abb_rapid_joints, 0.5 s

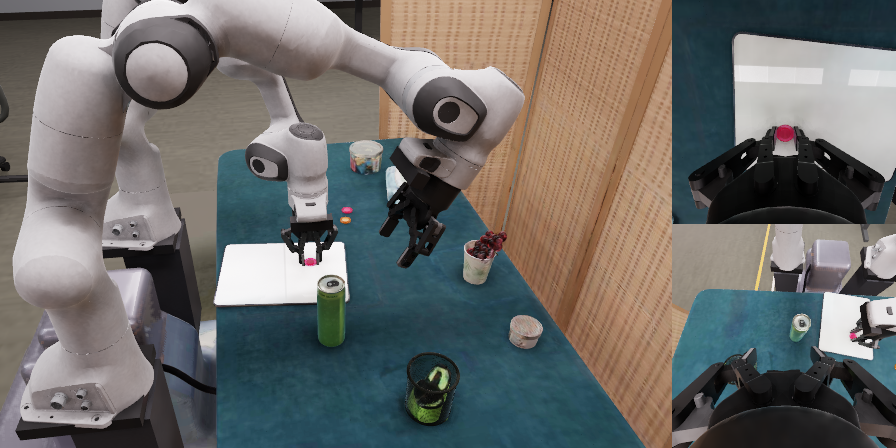R joints 10 21 -6 -95 0 86 131, 518 -215 256, -50 -6 -86, -13 99 1, 85. L joints -16 17 -7 -149 8 166 14, 392 69 25, 0 0 -100, -100 -1 0, 27. Camera 320 -956 831, 11 82 -57, 99 -13 0
T_ROB_R: MoveAbsJ [10.0,21.3,-6.1,-95.3,0.4,86.2,130.8], vmax, fine, tool0;
T_ROB_R: g_MoveTo 84.9;
T_ROB_L: MoveAbsJ [-16.0,16.9,-6.9,-149.0,8.0,165.8,13.9], vmax, fine, tool0;
T_ROB_L: g_MoveTo 26.7;

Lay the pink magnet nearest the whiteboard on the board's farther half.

T_ROB_R: g_MoveTo 85.0;
T_ROB_L: MoveAbsJ [-15.7,16.3,-7.1,-149.4,7.8,165.5,14.1], vmax, fine, tool0;
T_ROB_L: g_MoveTo 47.6;
